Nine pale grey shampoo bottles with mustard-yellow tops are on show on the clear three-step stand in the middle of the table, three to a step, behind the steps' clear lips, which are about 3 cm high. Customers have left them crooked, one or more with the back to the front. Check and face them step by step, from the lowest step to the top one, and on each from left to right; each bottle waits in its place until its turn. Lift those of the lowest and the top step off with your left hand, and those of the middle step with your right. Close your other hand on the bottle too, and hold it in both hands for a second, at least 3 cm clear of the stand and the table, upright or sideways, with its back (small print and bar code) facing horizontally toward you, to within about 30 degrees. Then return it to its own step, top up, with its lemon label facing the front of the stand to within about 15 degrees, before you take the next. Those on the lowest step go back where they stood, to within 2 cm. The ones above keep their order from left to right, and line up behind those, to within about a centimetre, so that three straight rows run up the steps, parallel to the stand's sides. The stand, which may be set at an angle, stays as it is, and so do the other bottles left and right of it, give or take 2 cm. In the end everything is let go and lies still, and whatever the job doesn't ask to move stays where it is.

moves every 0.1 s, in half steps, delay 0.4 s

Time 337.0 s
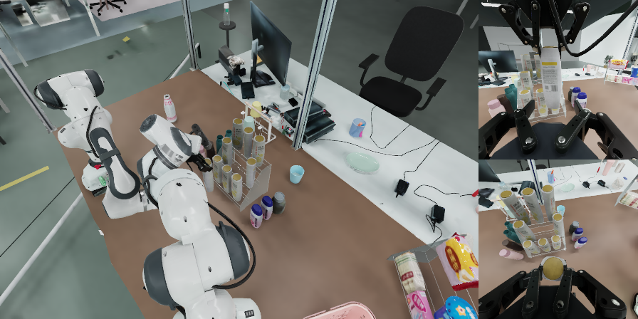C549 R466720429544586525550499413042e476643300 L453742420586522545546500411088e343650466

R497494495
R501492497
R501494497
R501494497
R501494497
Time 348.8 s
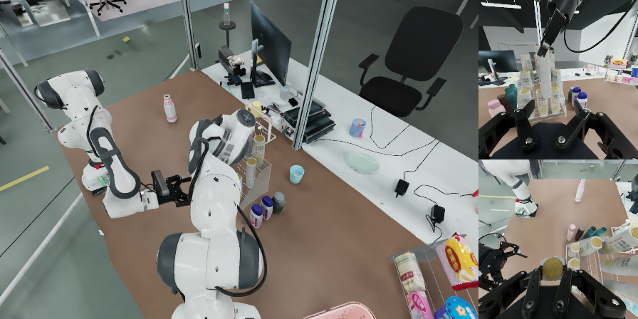C549 R470718444464586537571500570041e483643302 L454742421586523545546500411088e343650466

R522498538502540499490
R524500537501540497490
R526498537499540498490
R527498536499540498490
R530498532499540498490
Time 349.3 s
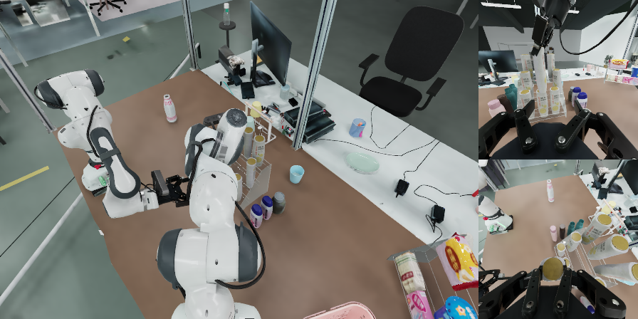C549 R476718454479586547592501540041e482644306 L453742421586523545546500411088e343650466

R532498531501540497490
R533498529501540497490
R533498529501540497490
R534498526499540498490
R534498526499540498490
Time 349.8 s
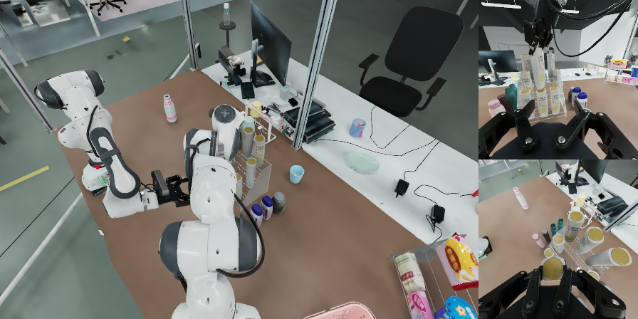C549 R483718462497586551600501504041e482646311 L453742421586523545546500411088e343650466

R534496526499540498490
R533496524499542498490
R527498521499540498490
R525496517500540496490
R521504512500540496490
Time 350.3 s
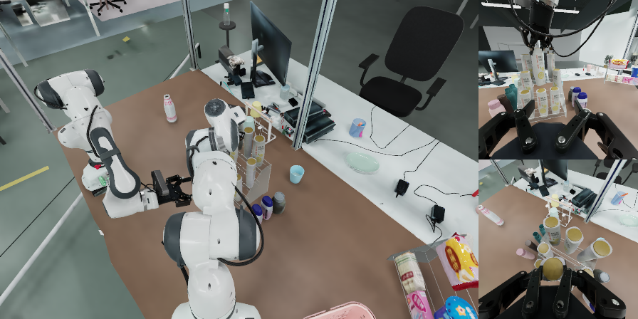C549 R491718468516586549595501468041e482648319 L453742421586523545546500411088e343650466

R516512510499540498490
R509536505499540498490
R508554503499540498490
R504568500500534496490
R503564503501524497490
